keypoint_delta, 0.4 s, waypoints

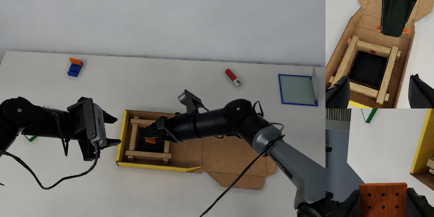R -27 635 255, -85 52 5, 53 84 15, 37. L -118 603 249, 69 70 17, 22 3 -98, 52. Camera 821, 0 89 46, 100 0 0

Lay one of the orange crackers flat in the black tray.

R468527505556586457582551446 L464523497471527536421543502
